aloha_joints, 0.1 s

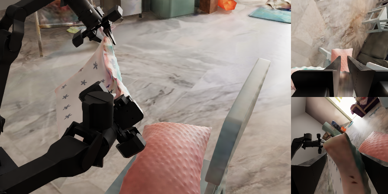R joints 14 34 27 1 -24 50, 247 -111 272, 77 63 -9, 32 -52 -79, 66. L joints 8 114 129 -77 22 -48, 461 250 279, 49 -31 -81, 62 -53 58, 12. Camera -260 -861 791, 54 69 -47, 79 -61 0
[0.141, 1.988, 2.254, -1.339, 0.388, -0.841, 0.14, 0.252, 0.587, 0.477, 0.010, -0.427, 0.879, 0.77]

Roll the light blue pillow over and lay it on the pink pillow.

[0.137, 2.001, 2.257, -1.355, 0.404, -0.846, 0.11, 0.250, 0.607, 0.509, -0.034, -0.438, 0.945, 0.69]
